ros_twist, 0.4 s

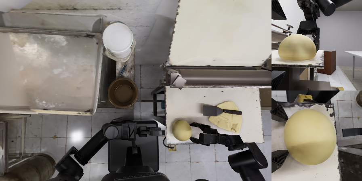R 146 -348 11, 4 43 -90, 99 -10 -1, 65. L 155 -185 46, 0 -100 0, -1 0 -100, 103. Camera 302 7 931, 11 -2 -99, 0 -100 2

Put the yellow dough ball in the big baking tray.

right_twist: {linear: {x: 0.005, y: 0.017, z: 0.000}, angular: {x: 0.01, y: 0.00, z: 0.04}}
right_gripper: {position: 0.064}
left_twist: {linear: {x: 0.000, y: 0.000, z: 0.000}, angular: {x: 0.00, y: 0.00, z: 0.00}}
left_gripper: {position: 0.103}
